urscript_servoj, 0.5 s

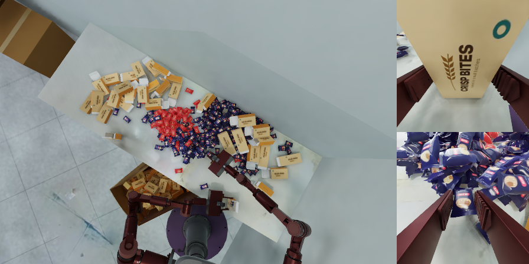R joints 18 89 134 67 9 5 -87, 596 106 51, 27 66 -70, 92 -38 -1, 29. L joints 34 70 -10 -109 -33 21 -4, 323 -116 56, 16 -95 -28, -99 -17 1, 67. Camera 585 188 1441, 10 3 -99, 29 -96 0
servoj([0.3181, 1.5456, 2.3390, 1.1695, 0.1551, 0.0849, -1.5151]) # right
rq_move(175) # right
servoj([0.5860, 1.2232, -0.1759, -1.8975, -0.5793, 0.3689, -0.0747]) # left
rq_move(70) # left

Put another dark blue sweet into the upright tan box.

servoj([0.4005, 1.5510, 2.3156, 1.1884, 0.1638, 0.1226, -1.4559]) # right
rq_move(187) # right
rq_move(79) # left
